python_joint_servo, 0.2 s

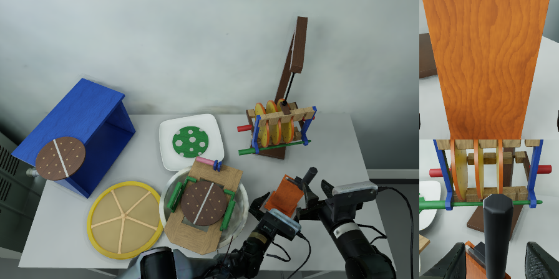R joints 6 38 -37 4 28 -4, 249 -251 296, 90 15 -42, 16 -99 0, 39. L joints -76 126 -76 -56 -46 34, 262 -209 114, 78 -57 -26, -59 -80 -1, 93. Camera -2 -11 944, 51 2 -86, 0 -100 -2
right.servo_j([0.104, 0.658, -0.649, 0.067, 0.484, -0.077])
right.gripper.move(0.039)
left.servo_j([-1.318, 2.207, -1.319, -0.983, -0.811, 0.599])
left.gripper.move(0.093)

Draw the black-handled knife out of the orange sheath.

right.servo_j([0.103, 0.682, -0.645, 0.066, 0.457, -0.082])
right.gripper.move(0.040)
left.servo_j([-1.306, 2.225, -1.350, -0.982, -0.797, 0.605])
left.gripper.move(0.094)
